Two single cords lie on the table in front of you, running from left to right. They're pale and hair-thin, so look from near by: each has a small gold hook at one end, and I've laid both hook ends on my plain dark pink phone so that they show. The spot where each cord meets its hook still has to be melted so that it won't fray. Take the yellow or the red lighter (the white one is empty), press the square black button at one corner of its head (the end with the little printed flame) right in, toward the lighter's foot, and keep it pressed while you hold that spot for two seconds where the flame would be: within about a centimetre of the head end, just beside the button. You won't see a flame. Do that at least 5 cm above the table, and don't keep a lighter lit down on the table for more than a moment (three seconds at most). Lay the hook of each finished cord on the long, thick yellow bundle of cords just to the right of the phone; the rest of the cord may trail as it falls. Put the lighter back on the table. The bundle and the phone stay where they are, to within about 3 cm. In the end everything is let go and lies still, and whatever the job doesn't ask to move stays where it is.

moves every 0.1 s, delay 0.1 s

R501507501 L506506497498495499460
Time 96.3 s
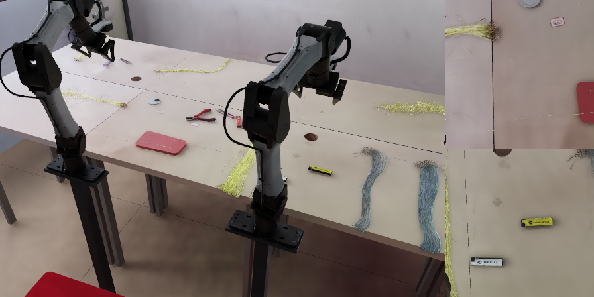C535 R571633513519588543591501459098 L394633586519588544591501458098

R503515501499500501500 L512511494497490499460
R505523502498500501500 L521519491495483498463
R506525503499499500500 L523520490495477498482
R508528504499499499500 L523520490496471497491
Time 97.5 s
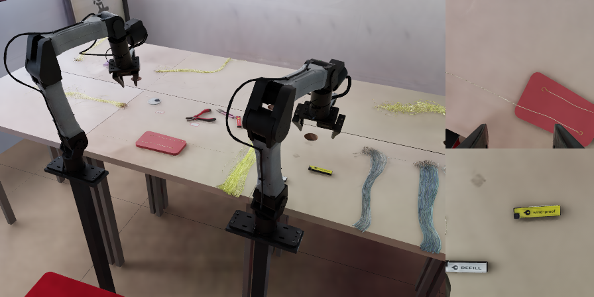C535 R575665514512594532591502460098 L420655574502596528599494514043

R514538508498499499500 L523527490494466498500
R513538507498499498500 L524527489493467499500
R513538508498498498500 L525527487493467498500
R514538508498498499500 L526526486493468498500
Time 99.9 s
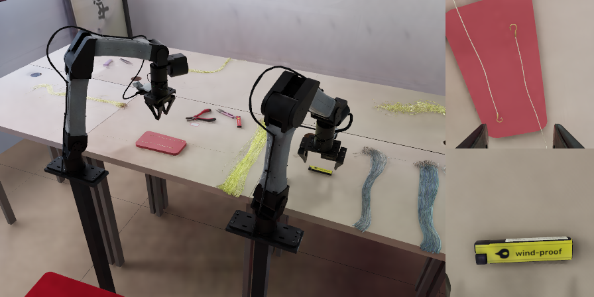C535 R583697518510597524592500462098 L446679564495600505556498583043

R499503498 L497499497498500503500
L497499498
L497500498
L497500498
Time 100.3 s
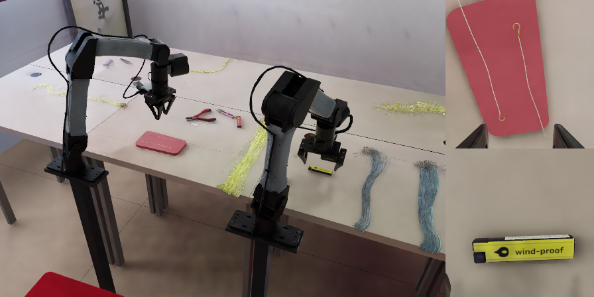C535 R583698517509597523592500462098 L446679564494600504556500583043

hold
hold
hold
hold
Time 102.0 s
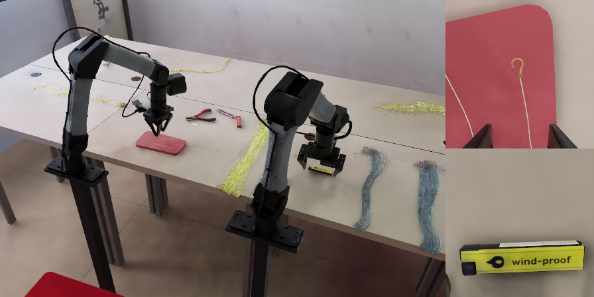C535 R583704517509597522592500462098 L442699566492600503551502586036

R501502502 L497514506
R501503502 L498513506
R501503502 L498514506
R501504501 L497515505
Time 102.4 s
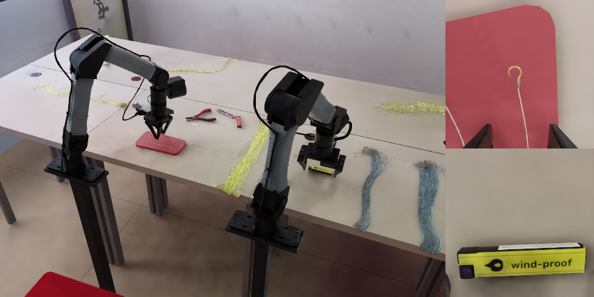C535 R583704517509597522592500462098 L442702567493600503551501586036

R501503501 L497512504
R501502502 L497509504
R501501502 L497507504
L497507505
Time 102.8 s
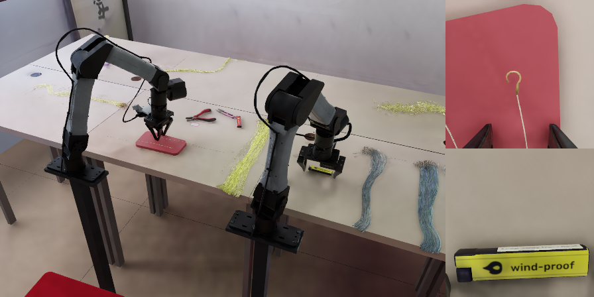C535 R583705517509597522592500462098 L442704567493600503551501586036

L497507504
L497507504
L497507504
L497507504
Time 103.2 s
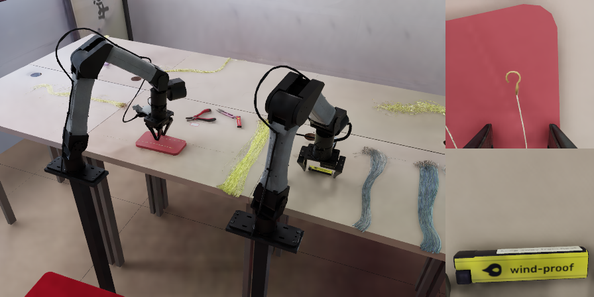C535 R584705517509597522592500462098 L442704567493600503551501586036

L497507504
L496507503
L496507503
L496507503
L496507503
L496507503
R499500500500499500485 L496507503500499501464
R500500500500499500485 L496507503500499501464
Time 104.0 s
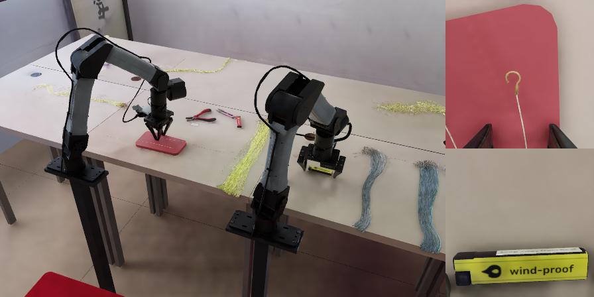C535 R584706517509597522592500462095 L442704567494600503551500586025

R500499500500499500492 L495507500499499501486
L496507500
L496507500
L496507499
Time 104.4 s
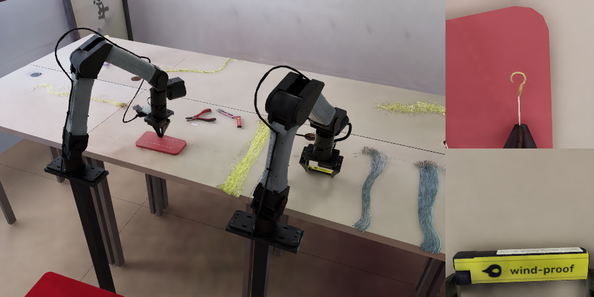C535 R584706517509597522593500463084 L442704568495600504550500587000

R500499501500500500484 L497498499500501502500
R500499501500500500484 L499491499
R497490502500500500491 L502483499500507502500
R493481503500500500495 L505476499500512502500
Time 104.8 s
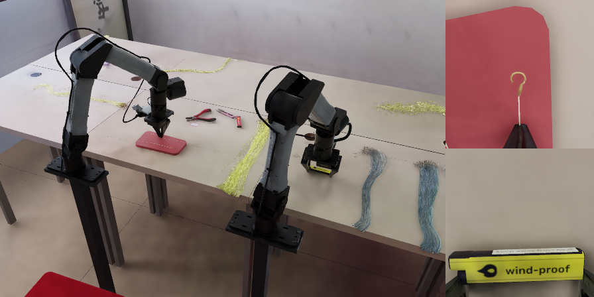C535 R584706517509597522593500463073 L442704568494600503550500586000

R489469505500501500495 L510473501501519502500
R486457509501501500495 L512474502502524502500
R484455511502501500505 L511477501502528503500
R482460509502501501500 L511479500502530503500
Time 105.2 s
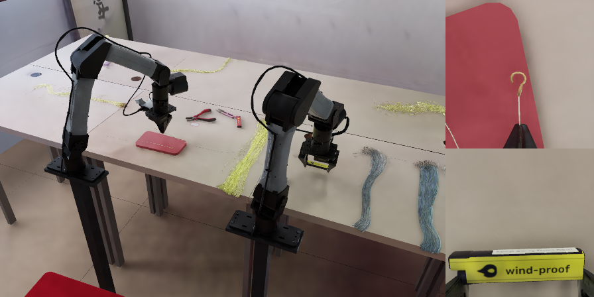C535 R581699518508597522593500464073 L445699569495600504562500579000

R478474506501501504500 L512478500502531503500
R476483506501501506500 L513477501503531502500
R475487508502501507500 L513477502503532502500
R475487511503500508500 L513477502503532502500
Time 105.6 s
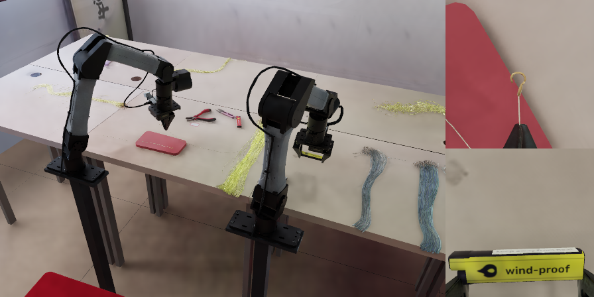C535 R575693520505598522594503465073 L448695569495600507581500559000

R476486513505500508500 L513478502503532502500
R476486515505500508500 L514478502504532502500
R475488514505500508500 L514480500505532501500
R475488515505500508500 L515481500506531500500
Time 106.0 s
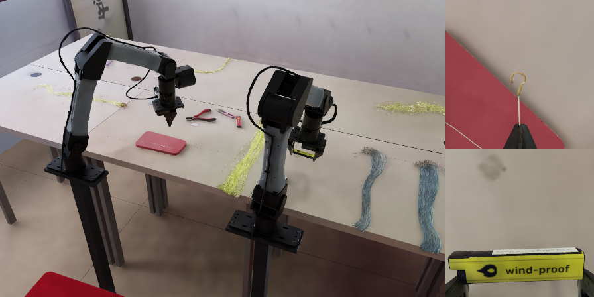C535 R568692523497597523594511467074 L452692570496599509594500534000

R475488515505500508500 L516482500507531500500
R476488515505500508500 L519481501508531498500
R475488515505500508500 L523480503509531496500
R475489515505500508500 L525479503510531495500
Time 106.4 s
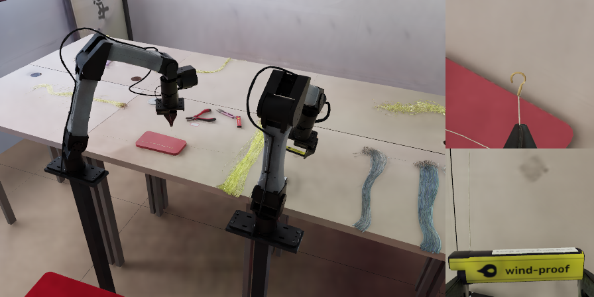C535 R561692526489596525593518469074 L454691569497599512600502506000

R475489515505499509500 L525477504510531494500
R475489515505499509500 L525476503510531494500
R475489515505499509500 L525475503511531493500
R475490516504499509500 L525474503511531493500
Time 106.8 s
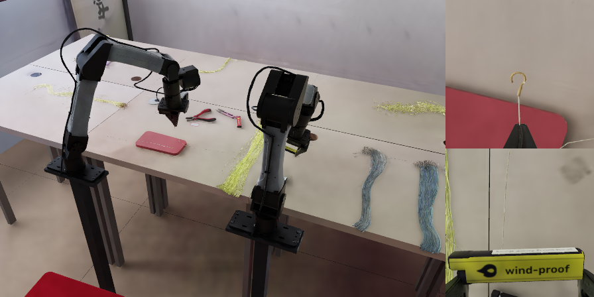C535 R554691529482595527592526472074 L458691569502599516598501478000

R475491516504499509500 L525473502511531492500
R475491517504500509500 L524473501511531492500
R475492516504500509500 L524473500510531492500
R475492517505500509500 L525472500510531492500
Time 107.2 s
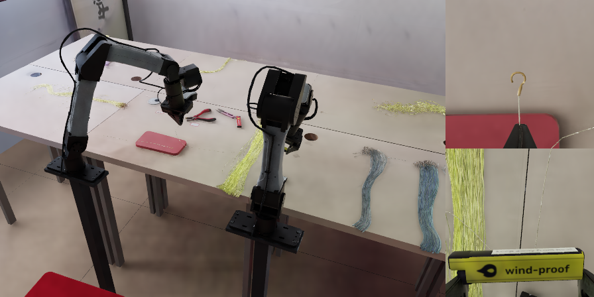C535 R546690532474593528591533474074 L463690569509598519588501453000

R475491518505499509500 L527473497509531490500
R475492518505499509500 L529473494509531488500
R475492518505499510500 L532473490508531486500
R475491518505499510500 L536473488507530483500
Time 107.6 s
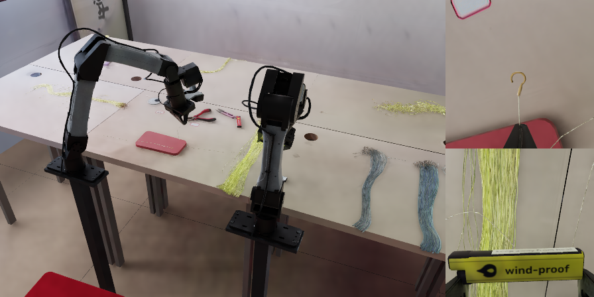C535 R539690534467590529589540477074 L467689569517596520572502431000

R475490518505499510500 L538473487507530482500
R474490519505499509500 L539473486506530481500
R474490519506499509500 L540471486506530480500
R474489519506499509500 L541470485506531479500
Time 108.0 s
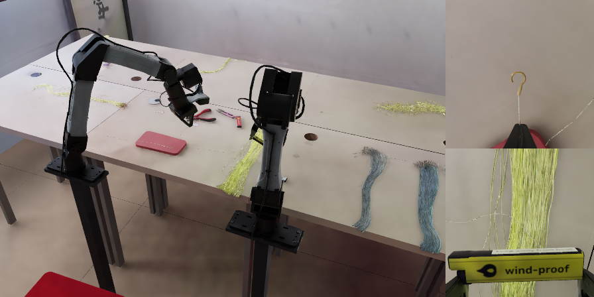C535 R533689537460586530585547479074 L473690566530594516552498415000

R475490519505499510500 L541469484506531479500
R474491518505499510500 L541468483506531478500
R474491518505499510500 L541468483506531478500
R474489519505499510500 L540470482506531479500
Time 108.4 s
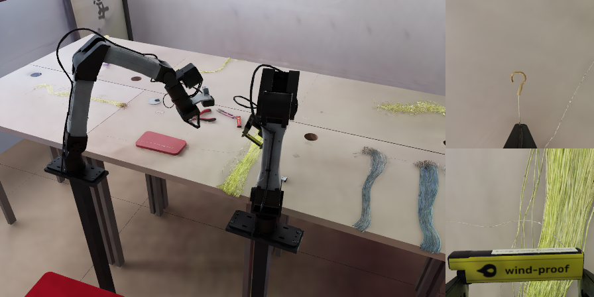C535 R526689541453583531582554481074 L480689563544590508528494404000

R475489518505499509500 L539472482506530479500
R477490516504499508500 L536475483505528481500
R482489515505499506500 L532479485504523484500
R484489514504500505500 L528481487504520486500
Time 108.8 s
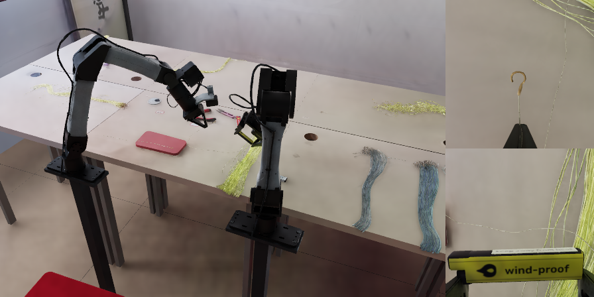C535 R519689543447579531579559483074 L487687559555583498504495400000

R486490514504500504500 L526478489504517486500
R486491513504500504500 L526475491504515486500
R487491513504500504500 L525474492503513487500
R488491512503500503500 L523475493503510488500
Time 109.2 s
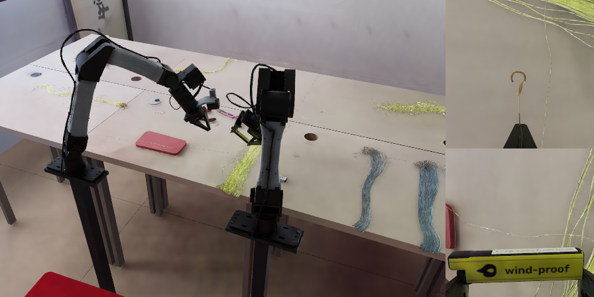C535 R516688545445577532578561484074 L489688557558581491491496400000

R488492512503500503500 L521474495502508489500
R489492511503500502500 L519473495502506489500
R492491510503500502500 L519473496502506490500
R494491509503500502500 L519474496502505490500
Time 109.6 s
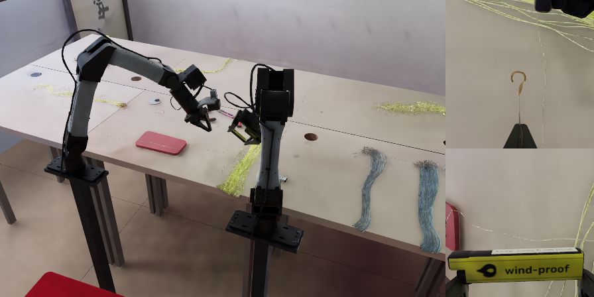C535 R514688546445577532577562484074 L491688556559580489487496401000

R496492509503500502500 L516477498502504491500
R496492508503500502500 L509486497502503494500
R496493508503500502500 L504492497501502497500
R496493507503500501500 L501494499
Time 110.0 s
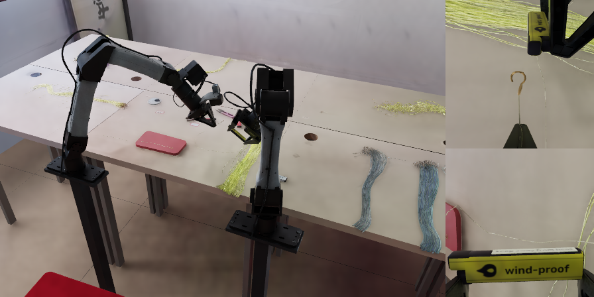C535 R513688547444577533577562484074 L495684556564576488483498401000

R496495504 L500495500
R498497502 L500495501
L500495501
L500496501
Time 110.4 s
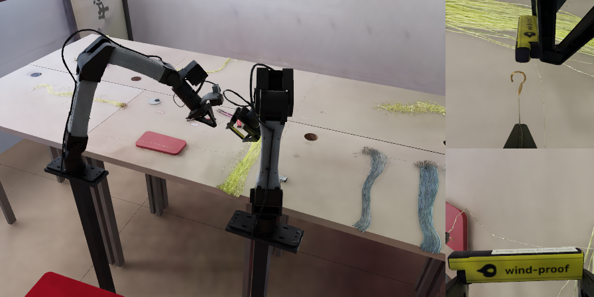C535 R512686548444575534576563486074 L495684556564576488483498402000

L500496501
L500496501
L500496501
L500497501
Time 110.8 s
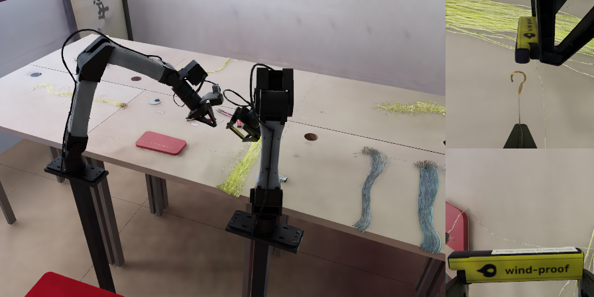C535 R512686548444575534576563486074 L495683556564575488483499402000

hold
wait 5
R498499501
R495499501
R492498502
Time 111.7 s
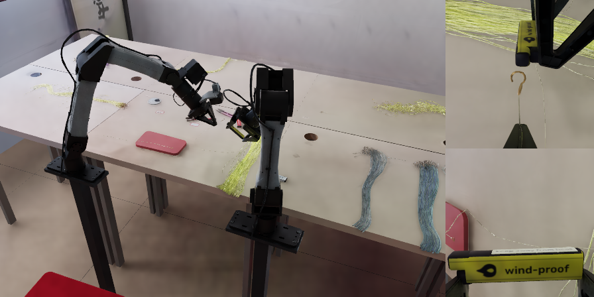C535 R512686548444575534576563486074 L495682556565575488483499402000

R490498503
R491498503
R493499504
R493500503
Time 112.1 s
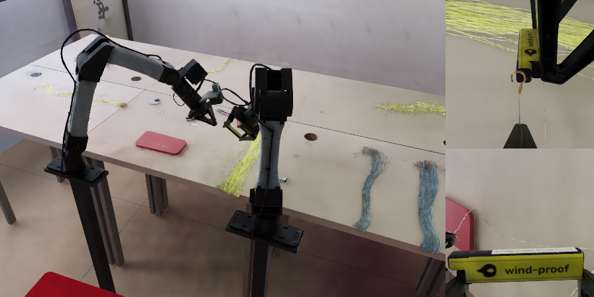C535 R509685549443575534576564486074 L495682556565575488483499402000

R496500503
R498501503
R501501502
R501502502
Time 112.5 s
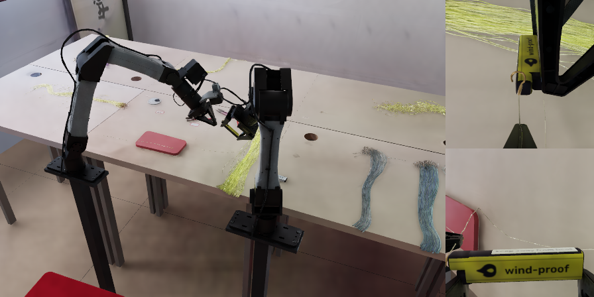C535 R508685549442575533575564486074 L495682556565575488483499402000

R501502502
R501502502
R501502501
hold
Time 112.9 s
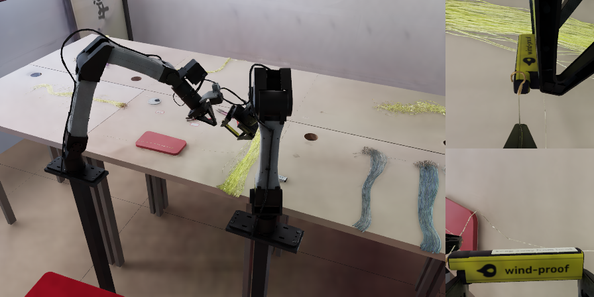C535 R508685549443575534576564486074 L495682556565575488483499402000

hold
hold
hold
hold
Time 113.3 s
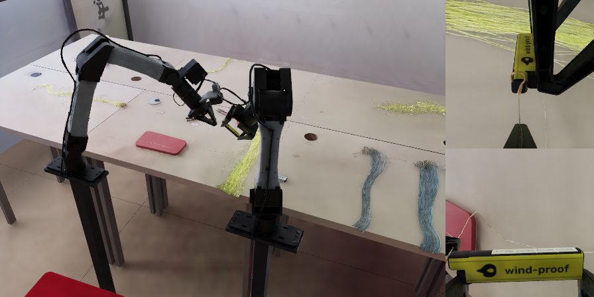C535 R508685550444575534576563486074 L495682556565575488483499402000

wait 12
R513501496
R527501492
R538500486 L505504499501499502500
R544500481 L511507498502499503500
R540499476499497501500 L516511498503499504500
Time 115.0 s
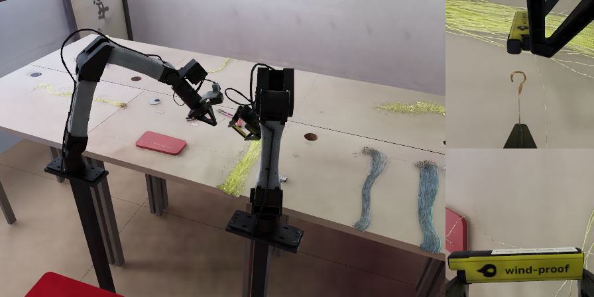C535 R517686549445576536576563484074 L496682556565575489483500401000

R536498473499496502500 L520520497504499507500
R534497471500495502500 L521528497504499510500
R534495470500495502500 L522530498504498511500
R521494477501495502500 L513524499503498509500
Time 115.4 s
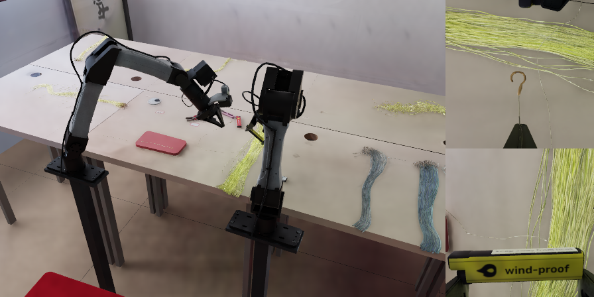C535 R531687544446576536576562482074 L503684554562578492482505402000

R520493477501495502500 L513524500504497509500
R524493478501495502500 L515525500504497510500
R530492476501496503500 L522527500505498510500
R524493482501497503500 L513526498503498509500
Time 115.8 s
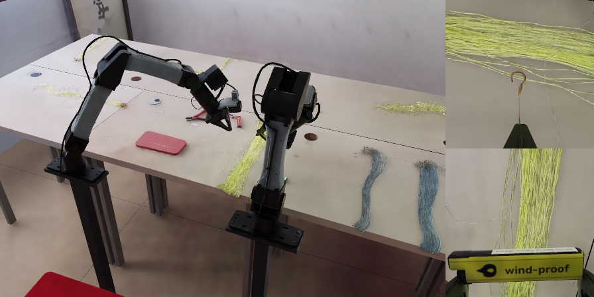C535 R540687538446576535577562484074 L510687554558582497483509402000

R518495483500496503500 L511529497503498510500
R513497482499495504500 L511528498503498510500
R514497483499496504500 L516527499504498509500
R512497486500498504500 L508526499503498509500
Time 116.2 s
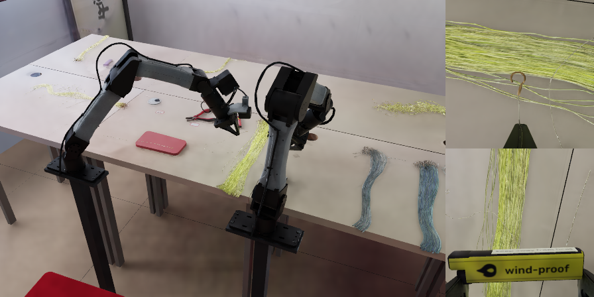C535 R549686534446576536578561486074 L517691553553585501482512402000

R503496490500498504500 L504526497502498508500
R497496493499498504500 L503524498501498507500
R495496495499498504500 L505522500501498506500
R496496496499499504500 L504522500500498505500
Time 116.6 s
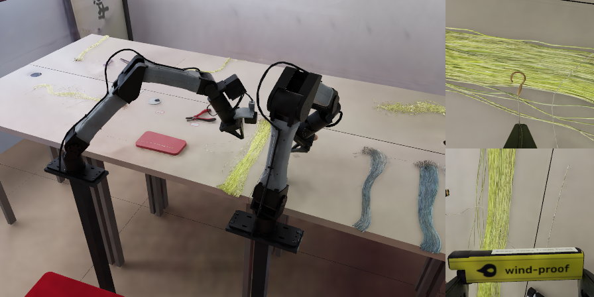C535 R552686532446576536578561486074 L520694553549587503482514403000

R496496497499499504500 L502522499500498505500
R497496497499499504500 L502523498500499505500
R497497497500499504500 L504522498500499504500
R497498497500500503500 L504522497499499504500
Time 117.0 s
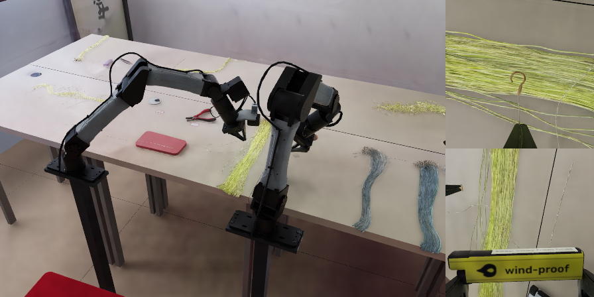C535 R552685532445576535577562487074 L522696553548587505483515403000

R497499498 L501521498499499504500
L499518499499499504500
L498517499499499504500
L498516499499499503500
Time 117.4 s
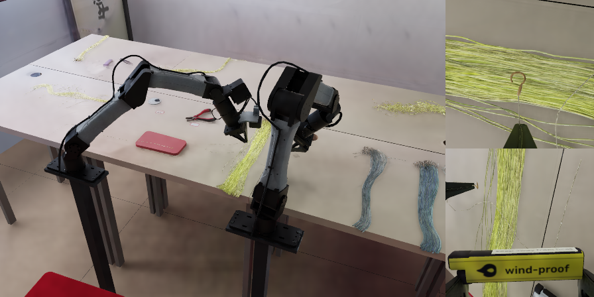C535 R551685531443575535576564487074 L523698552548588504482514403000

L498516499499499503500
L498517499499499503500
L498516499500499503500
L498512499
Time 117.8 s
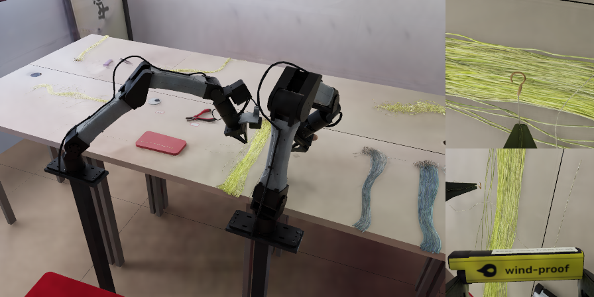C535 R551685531443574535576564487074 L523700552546588504483514402000

L499505499
hold
hold
hold
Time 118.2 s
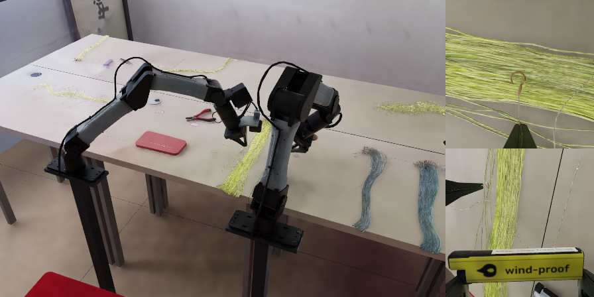C535 R551685531443574534576564487074 L523702552545589504483513402000

hold
hold
L501497500
L501497501
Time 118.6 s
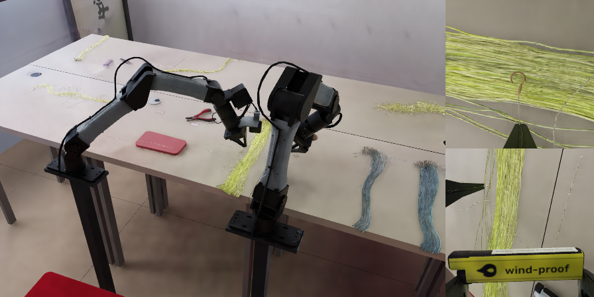C535 R551685531443574534576564487074 L522702552545589504483513402000

L501497500
L500497501
L501497501
L501497500500500500514
L500498501500500500514
L500498501500500500511
L501497501
L501498500
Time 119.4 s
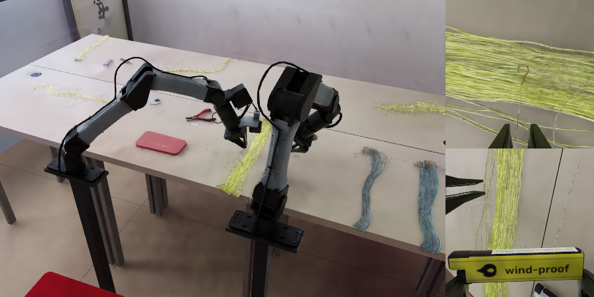C535 R551685531443574535576564487074 L522702552545589504483513402014

L501498500
L497493500
L493486501
L481479501499502502521
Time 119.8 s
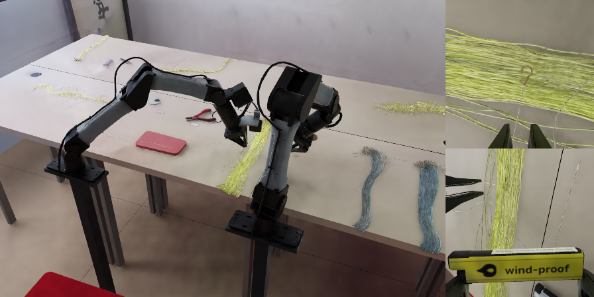C535 R551685531443574535576564487074 L522702552544589504483513402014

L470471502500503503521
L474471501500503502511
L469473503500503502500
L463483504499503504500
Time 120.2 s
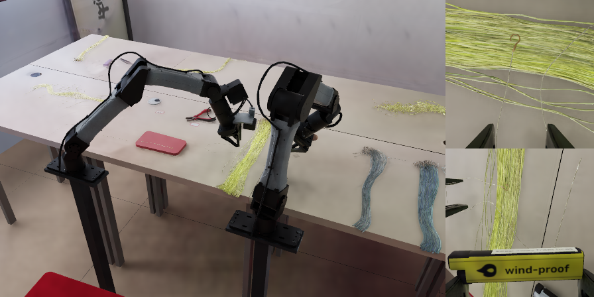C535 R551685531443574535576564487074 L516697551541591504481512403034

L451492502498504507500
L465492502499504505500
L466489501499504504500
L464489500499505504500
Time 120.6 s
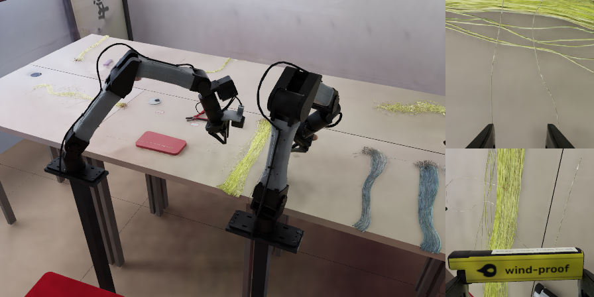C535 R551685531443574535576564487074 L504696552534594503478510403034

L453491500498505506500
L463490501498504504500
L463490501498504504500
L460492499498505505500
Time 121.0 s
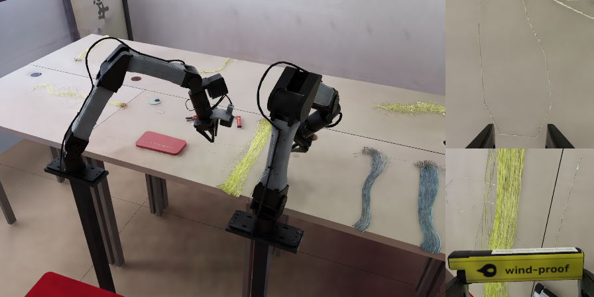C535 R551685531443574535576564487074 L493694552528596501475509403034

L451495498497505507500
L462493499498504505500
L462493499498504505500
L458496498498505506500
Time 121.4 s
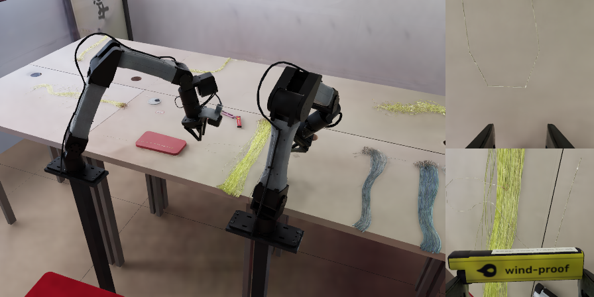C535 R551685531443574535576564487074 L482693552522597500472506404034

L449498497497505508500
L460497499498504506500
L461498499498504505500
L458502498498505505500
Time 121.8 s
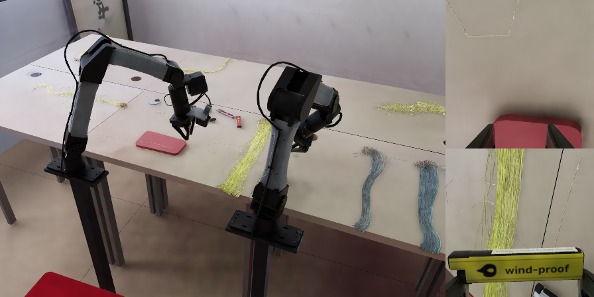C535 R551685531443574535576564487074 L470693553516599498469504405034

L451505498498505507500
L451506500499504507500
L455506500499504506500
L460507499500504505500
